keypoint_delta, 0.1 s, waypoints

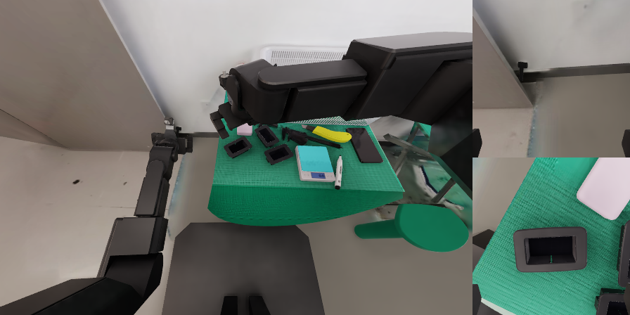R 9 333 287, -10 98 20, 87 -1 49, 99. L -250 509 388, -10 54 84, 99 17 1, 99. Base. Camera 460, 0 87 50, 100 0 0

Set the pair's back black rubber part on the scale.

R526473512493498497497500508 L500500500496499500504501500 B500500501
